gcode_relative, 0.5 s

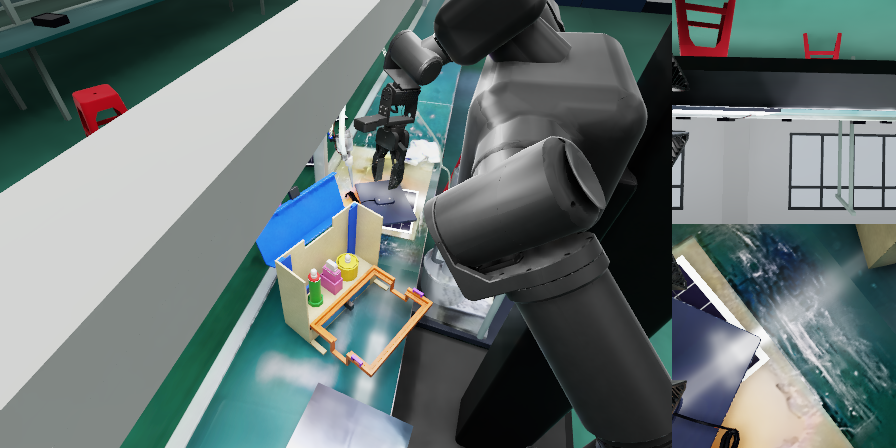R 269 -304 134, -1 23 -97, 84 -52 -13, 58. L 21 323 1, 97 22 -1, 1 1 100, 28. Camera 47 545 788, 29 -67 -69, -92 -40 0

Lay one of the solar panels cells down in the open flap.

T1 G91 G1 X-2.0 Y-66.6 Z-65.0 A-12.0 B-1.5 C-13.7 S58.3
T2 G91 G1 X2.4 Y-1.2 Z0.9 A0.0 B0.0 C-0.3 S27.8
